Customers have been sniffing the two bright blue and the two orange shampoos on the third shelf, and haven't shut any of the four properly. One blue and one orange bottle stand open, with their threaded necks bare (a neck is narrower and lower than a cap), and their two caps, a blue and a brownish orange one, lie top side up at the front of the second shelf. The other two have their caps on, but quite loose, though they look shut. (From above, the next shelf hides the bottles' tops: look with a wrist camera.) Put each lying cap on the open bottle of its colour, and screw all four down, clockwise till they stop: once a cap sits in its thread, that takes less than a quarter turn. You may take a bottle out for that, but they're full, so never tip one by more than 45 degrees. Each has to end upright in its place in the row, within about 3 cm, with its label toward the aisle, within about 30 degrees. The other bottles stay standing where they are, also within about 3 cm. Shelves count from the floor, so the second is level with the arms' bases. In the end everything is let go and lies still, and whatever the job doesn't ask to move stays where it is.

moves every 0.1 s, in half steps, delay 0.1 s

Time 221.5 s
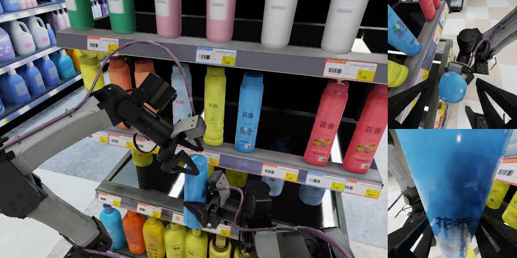C533 R496645381413506549549503587060 L502611380576564493488504401082

R514502519499554496490 L500478515497450490500
R521496525499558498490 L502480518497448490500
R524486528502562499490 L500482521497446490500
R527472531506562505490 L498480520498448488500
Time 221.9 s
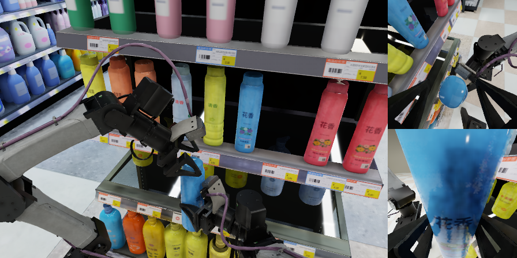C533 R495645380424509565565501576060 L501612379575565508508504400082

R529462531509558508490 L498478521500452487500
R531456530511554509490 L498478521500456487500
R529454526512542511490 L500476521500468487500
R526452521512542513490 L502478518500464487500
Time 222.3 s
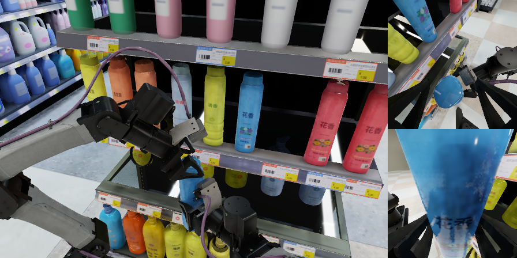C533 R495646381440512579580498560060 L501612379572566522526504403082

R520452517513544515490 L501480516500460487500
R512454511513536515490 L504480511500456485500
R512456513511530515490 L501482516499452484500
R517444515514524519490 L500488519499456484500
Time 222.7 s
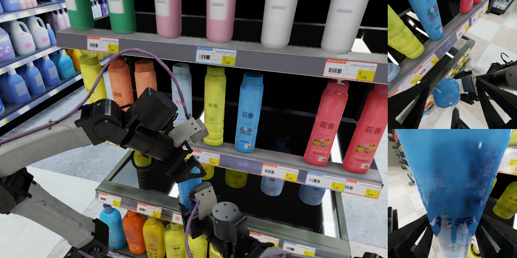C533 R495649381452516586587495549060 L501612379569565532539504408082

R517436514517520522490 L499496517498464486500
R507434508517512522490 L501494516498474486500
R502436508517508522490 L504486513500482485500
R500436506515506522490 L507480510500488487500
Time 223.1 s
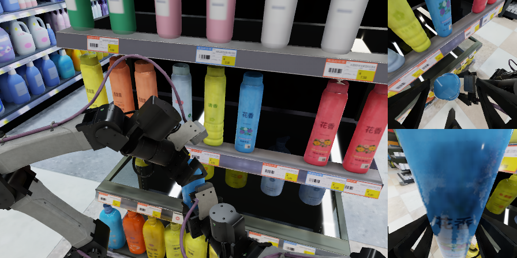C533 R498650383460516590591493542060 L500614380564564541552504414082

R498436507515504522490 L508478506500492487500
R497438505515504522490 L508478504500494487500
R495442506514502519490 L508478504500494487500
R495450504513500515490 L507480502501496489500
